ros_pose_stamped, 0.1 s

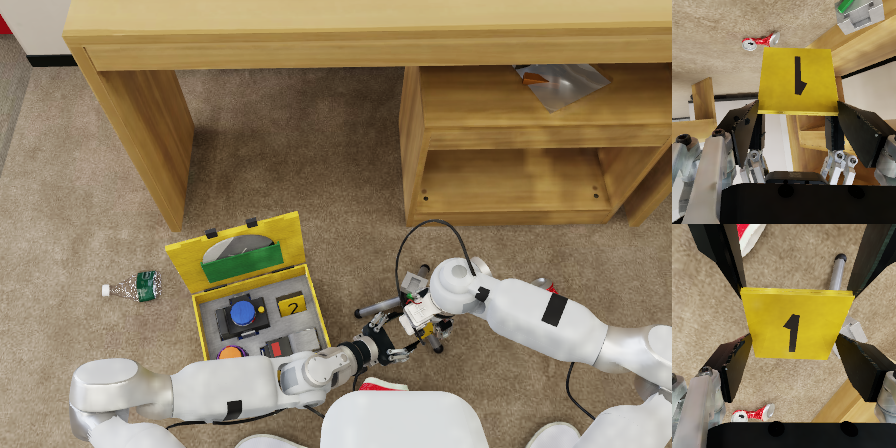R 427 -129 300, 14 7 -99, 85 50 16, 67. L 404 -94 312, 50 -75 -43, 86 48 17, 66. Camera -8 50 1581, 47 1 -88, 0 -100 -1
right_pose: {position: {x: 0.4271, y: -0.1288, z: 0.2997}, orientation: {x: 0.497, y: 0.864, z: 0.065, w: 0.044}}
right_gripper: {position: 0.0671}
left_pose: {position: {x: 0.4043, y: -0.0936, z: 0.3125}, orientation: {x: 0.468, y: 0.705, z: -0.206, w: 0.491}}
left_gripper: {position: 0.0656}

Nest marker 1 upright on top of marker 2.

right_pose: {position: {x: 0.4275, y: -0.1286, z: 0.2998}, orientation: {x: 0.497, y: 0.864, z: 0.065, w: 0.044}}
right_gripper: {position: 0.0851}
left_pose: {position: {x: 0.4041, y: -0.0940, z: 0.3133}, orientation: {x: 0.469, y: 0.704, z: -0.206, w: 0.492}}
left_gripper: {position: 0.0434}
